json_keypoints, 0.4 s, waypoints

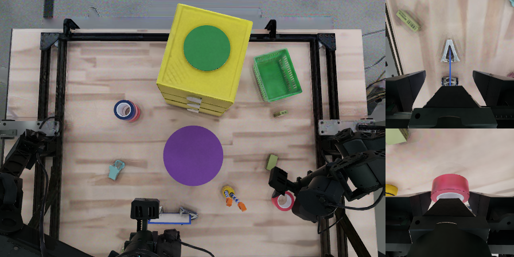R -165 -281 56, -52 31 -80, -51 -86 0, 58. L -218 109 127, 0 1 -100, 100 -3 0, 78. Camera 1 3 699, 8 -2 -100, 0 -100 2
{"right": {"points": [-102.5, -318.7, 151.0, -144.8, -247.8, 55.6, -184.8, -314.8, 55.5]}, "left": {"points": [-218.4, 107.9, 246.8, -168.9, 107.4, 127.0, -267.3, 110.1, 126.7]}}

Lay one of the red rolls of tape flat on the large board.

{"right": {"points": [-89.4, -278.1, 186.7, -123.6, -203.6, 93.0, -165.1, -255.0, 90.7]}, "left": {"points": [-218.5, 108.1, 247.0, -168.7, 107.5, 127.1, -267.6, 110.1, 126.9]}}
